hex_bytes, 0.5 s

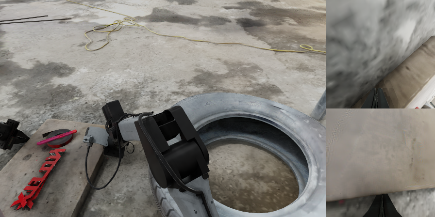R -189 610 596, -41 79 46, 11 -45 88, 1. L -502 617 641, 51 76 40, 32 -60 73, 3. Camera 630, 0 59 81, 100 0 0

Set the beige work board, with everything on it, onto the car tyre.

7F67FC8057FC7FC808FCB8147FF7FD80A812813FAC
